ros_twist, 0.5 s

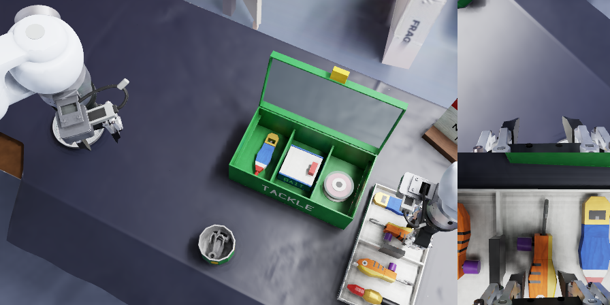R 525 -267 16, 0 1 -100, 100 1 0, 36. L 414 339 201, 1 0 -100, -64 77 -1, 49. Camera 170 -13 1026, 35 15 -92, 38 -92 0

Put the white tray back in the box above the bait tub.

right_twist: {linear: {x: -0.004, y: -0.002, z: 0.091}, angular: {x: 0.04, y: 0.00, z: 0.00}}
right_gripper: {position: 0.036}
left_twist: {linear: {x: 0.000, y: 0.000, z: 0.000}, angular: {x: 0.00, y: 0.00, z: 0.00}}
left_gripper: {position: 0.050}
